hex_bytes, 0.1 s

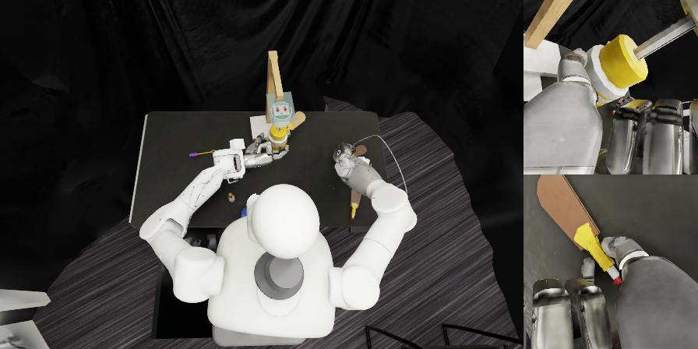R 425 1262 560, 60 74 31, 46 0 -89, 22, tips -40 -86 198, -37 -114 199, -17 -80 100, 3 -81 93, 21 -87 83. L 55 978 509, 45 1 89, 89 -1 -45, 92, tips -49 53 200, -50 161 198, -13 80 100, 8 81 93, 26 87 83. Camera 1275, 1 94 35, 100 -1 0

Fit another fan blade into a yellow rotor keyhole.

800800800800800800FFF8157D67EA80D8297F0800800800800800800800800800800800800800800800036800800800800800800800800800800800800800800800
